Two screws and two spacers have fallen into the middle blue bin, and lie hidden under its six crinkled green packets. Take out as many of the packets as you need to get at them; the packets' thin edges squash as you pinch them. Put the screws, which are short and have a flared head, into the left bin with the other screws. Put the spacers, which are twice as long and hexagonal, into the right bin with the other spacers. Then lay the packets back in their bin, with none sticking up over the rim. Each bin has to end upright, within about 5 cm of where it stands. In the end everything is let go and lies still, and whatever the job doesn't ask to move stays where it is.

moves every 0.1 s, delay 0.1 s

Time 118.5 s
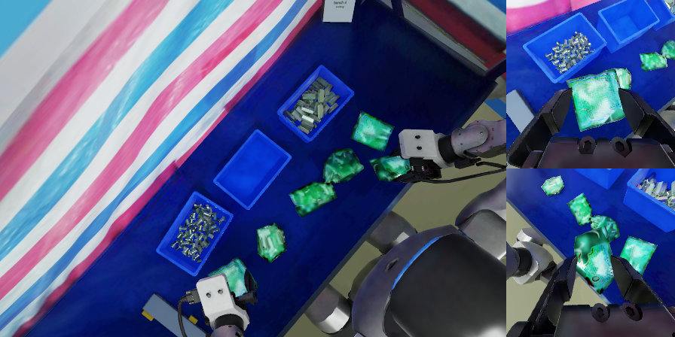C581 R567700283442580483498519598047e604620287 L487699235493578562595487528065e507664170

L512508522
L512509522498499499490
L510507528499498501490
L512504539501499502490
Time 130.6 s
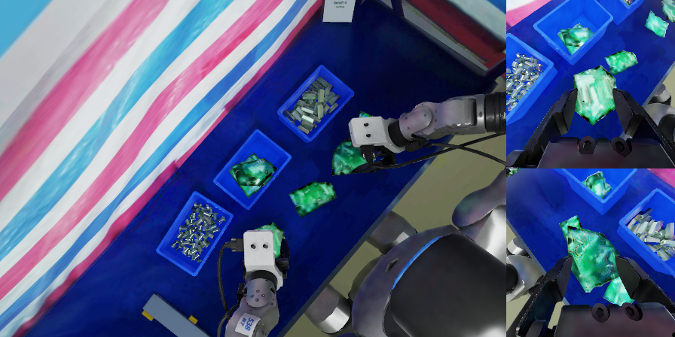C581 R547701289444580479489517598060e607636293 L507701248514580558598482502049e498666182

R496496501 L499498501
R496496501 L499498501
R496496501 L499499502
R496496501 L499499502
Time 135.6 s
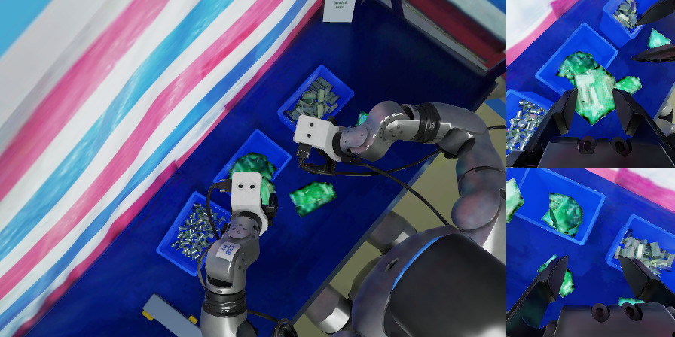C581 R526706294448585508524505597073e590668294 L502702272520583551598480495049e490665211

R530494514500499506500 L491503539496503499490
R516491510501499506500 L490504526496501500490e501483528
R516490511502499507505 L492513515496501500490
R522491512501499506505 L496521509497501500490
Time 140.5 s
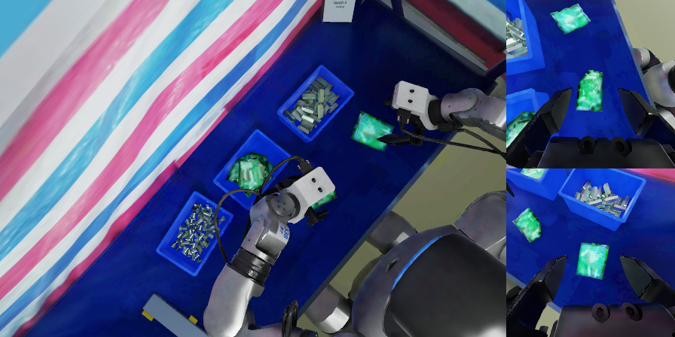C581 R565706308438578506523511597077e622651278 L532707270557578524552488415067e490661220

hold
hold
L500499502
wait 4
R500515499502500494500 L499515501500500507500
R500530497504500488500 L499530501500500514500
R501527497503500489500 L499527499500500512500
R504531493502500488500 L497529497499499511500
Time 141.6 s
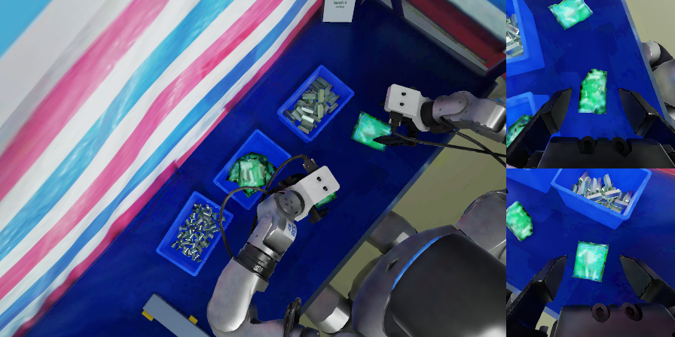C581 R564711309443582509524506597077e621653280 L532711271551583524552493415067e492662222

R504535493502500488500 L497533497499500512500
R503533495502499491500 L499533496499500509500
R507529494501499494500 L499528495499500505500
R506518496500500497492 L499517496499500502492
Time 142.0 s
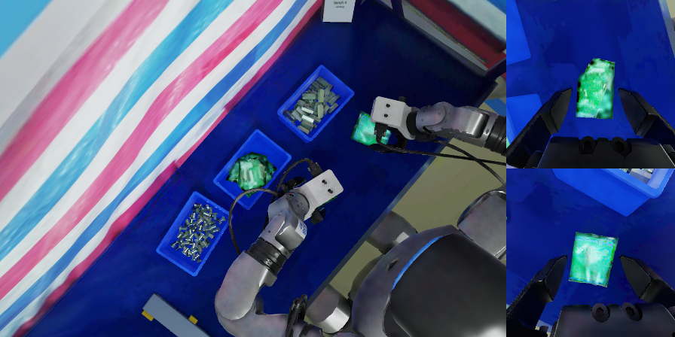C581 R565721307452587510524502597077e618658282 L532721271541588524553499415067e494666224

R500507498501500499492 L501508498499501501492
R500504497499500499460 L501505496498500500460
R500503496498499499460 L499504496498500500460
R501502496498500499460 L499504495498500500460
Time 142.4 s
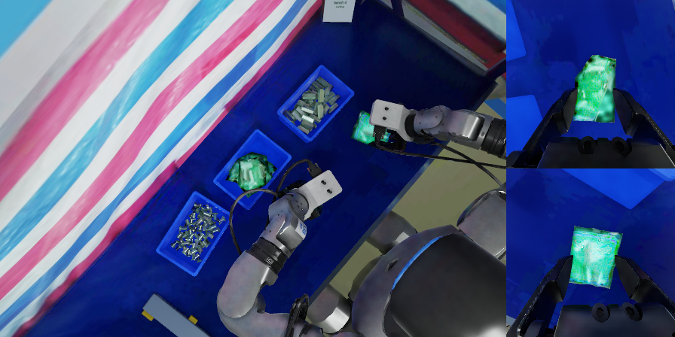C581 R565723307453588512524500597059e617659281 L532723272540588525552500415049e494667224

R501502496499500499460 L499503496498500500460
R500494497499500500460 L498495496498500500460
R500486498 L498487497
R497467500495500505490 L498469499497500494490
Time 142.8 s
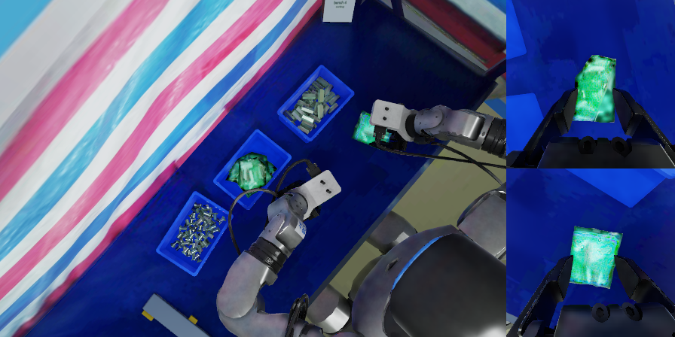C581 R566722307455589511524500597058e618656281 L530722271539589524553500415048e494665224

R492452502492500511490 L501454501495500487490
R490444502489500515490 L500447501494499483490
R486441504489501518490 L502446500493499481490
R487458505494500514490 L501465500495499486490
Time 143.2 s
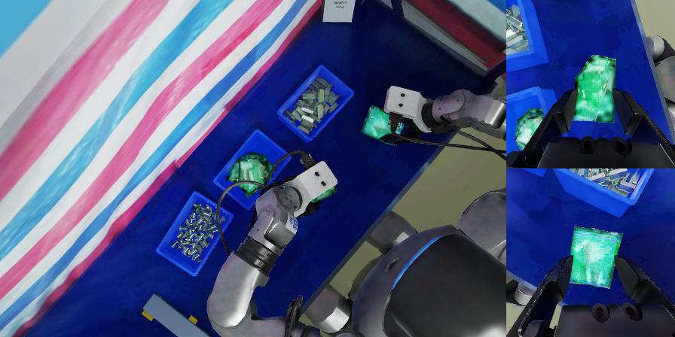C581 R566706307445583501524515596058e620649281 L530705272552583520552488416048e491659224

R491478504498501508490 L502483499497499493490
R495492502500500503490 L502496499499500497490
R498497500 L501498499
R498498500
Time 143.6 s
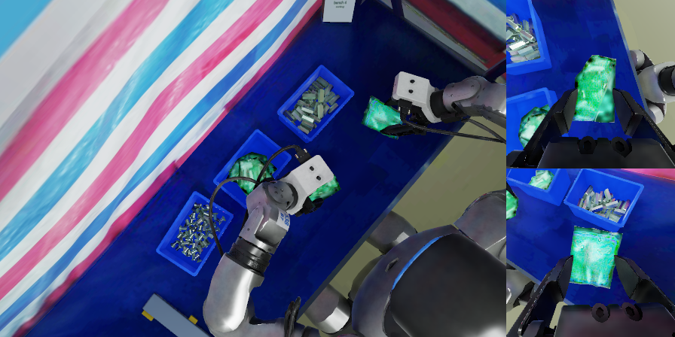C581 R564700309440580500524517596058e621646281 L530701272556581518552483416048e490656224

R498499500
R498499500
R498499500
R498499500
R498499500
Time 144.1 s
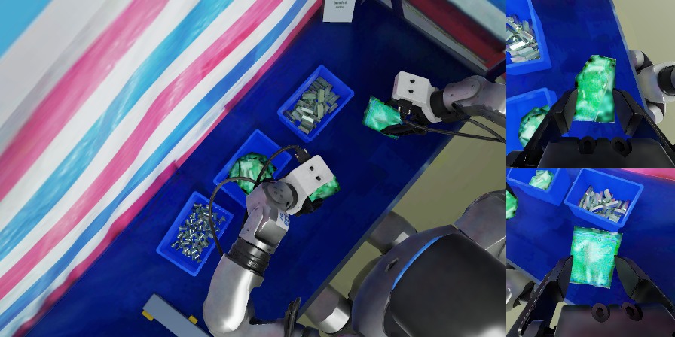C581 R564700309440580500524518596058e621646281 L530701272557580518552482416048e490656224

hold
hold
hold
hold
L488500505500492502490
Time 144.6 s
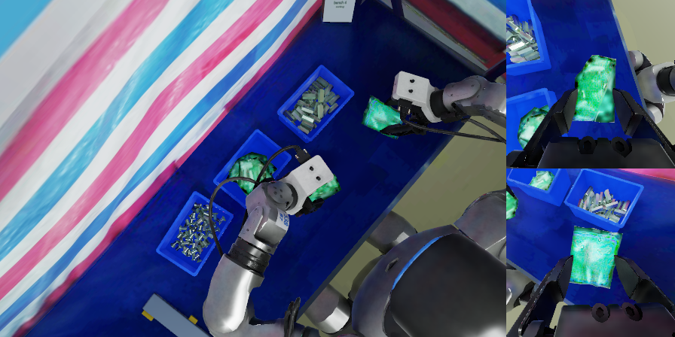C581 R564700308440580500524518596058e621646281 L530701272557580518552482416048e490656223

L475501510500485504490
L466503513500480506490
L465503514500479506490
L466504513500479506490
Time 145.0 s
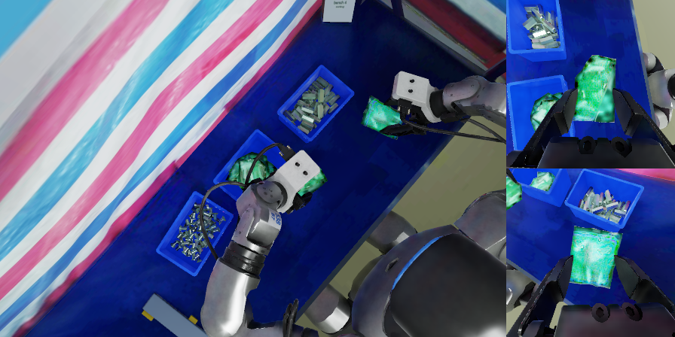C581 R564700308439580500523518596058e621646281 L520701276548583529568487428048e490655222

L465504513500478506490
L464504512500478506490
L464503512500478506490
L464505512500478507490
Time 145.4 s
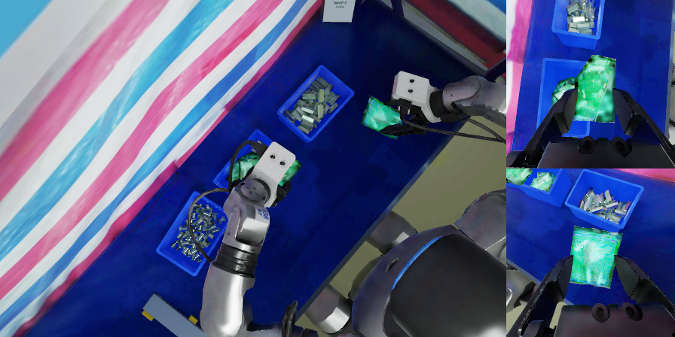C581 R564700308439580500523518596058e621646281 L510701280535585539583492444048e489656222

L465507513500479507490
L474519509498485505490
L482530505496490504490
R486500495501494500490 L490535502495495504490
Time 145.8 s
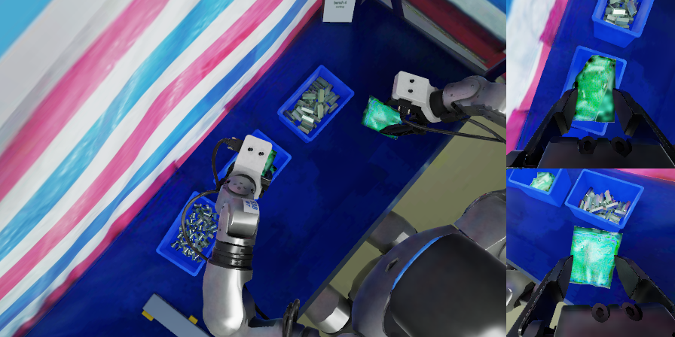C581 R564700308439580500523518596058e620646281 L500705284521587545593496464048e491658223

R472500489503488500490 L492534500495498505490
R469502486503486499490 L494529499496499504490
R471505483501486498490 L495518498497500503514
R470507482501485497490 L497508498498500503508
